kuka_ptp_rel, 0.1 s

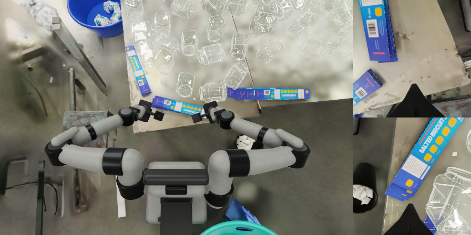R joints -56 74 -81 -132 -18 31 -44, 355 -170 190, 25 11 -96, 90 33 27, 0. L joints -53 72 -76 -131 -13 27 -44, 358 150 189, 20 -20 -96, -91 32 -26, 0. Camera -33 -3 1320, 31 0 -95, 0 -100 0

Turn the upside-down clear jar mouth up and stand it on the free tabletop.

R: PTP_REL {A1 0.80, A2 -0.81, A3 0.55, A4 2.06, A5 -2.00, A6 -3.68, A7 1.60}
L: PTP_REL {A1 1.17, A2 -1.35, A3 1.21, A4 2.78, A5 -2.00, A6 -4.69, A7 1.65}
